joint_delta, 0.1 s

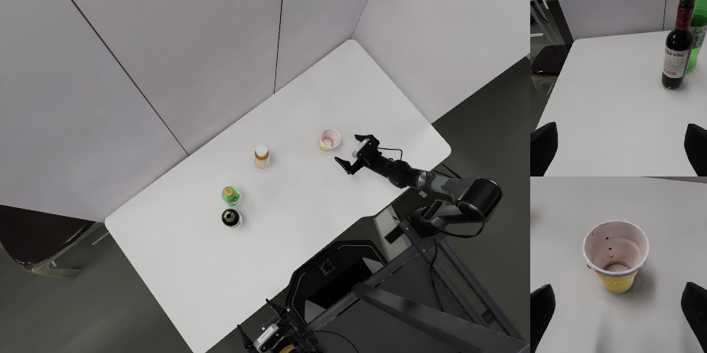R joints 12 88 -25 4 -21 -5, 348 -236 119, 79 17 -59, 21 -98 -1, 99. L joints -1 1 -27 9 61 0, 114 334 253, 85 14 -51, 7 -99 -15, 99. Camera 257 195 1397, 14 -11 -98, -60 -80 0

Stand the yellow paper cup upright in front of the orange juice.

R502525497495469504500
